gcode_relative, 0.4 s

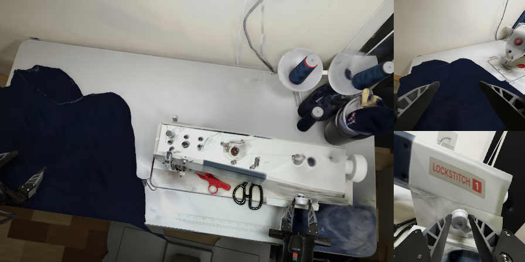R 259 -289 113, 99 -6 -13, -1 -94 34, 34. L 254 416 182, 77 -28 -57, -36 -93 -2, 82. Camera 164 -26 985, 28 4 -96, 14 -99 0

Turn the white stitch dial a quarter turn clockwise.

T1 G91 G1 X-0.7 Y-4.9 Z1.9 A34.9 B0.0 C-0.3 S0.0
